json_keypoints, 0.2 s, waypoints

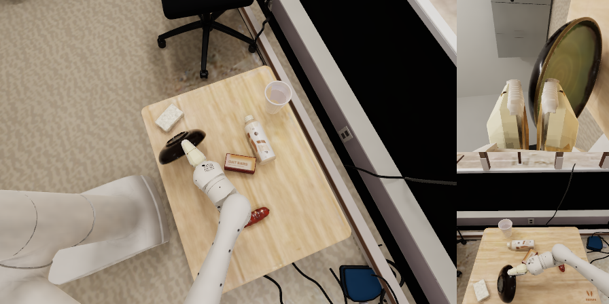R 396 91 169, -25 95 -19, 5 -18 -98, 31. Camera 443 -161 911, 10 24 -97, 93 -38 0
{"arm": {"points": [426.3, -23.3, 191.9, 394.6, 95.2, 194.3, 397.4, 85.9, 143.9]}}

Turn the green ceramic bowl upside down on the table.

{"arm": {"points": [432.1, -51.6, 174.6, 399.9, 68.9, 178.2, 404.6, 52.9, 112.2]}}
